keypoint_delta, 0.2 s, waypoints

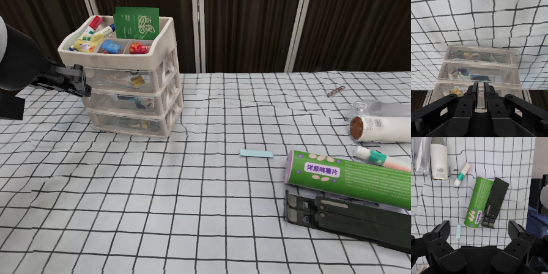R 278 63 254, 0 100 -1, -1 -1 -100, 85. L -233 194 353, 15 73 67, -99 5 16, 10. Camera 378, -2 67 74, 100 3 0

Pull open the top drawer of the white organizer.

L500509510500495506508497501
